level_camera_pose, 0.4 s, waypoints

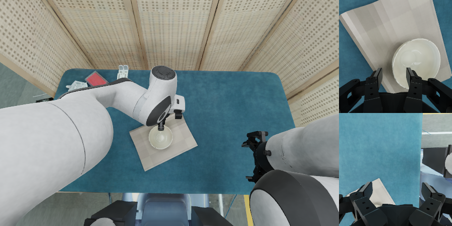R 243 453 24, 0 100 -2, -6 -2 -100, 85. L -34 653 209, -7 99 -14, 0 -14 -99, 43. Camera 759, 1 93 37, 100 -1 0
R561613256500600498494498400085 L491663302493599486500486401043

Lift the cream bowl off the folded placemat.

L492671302495599484500484401043
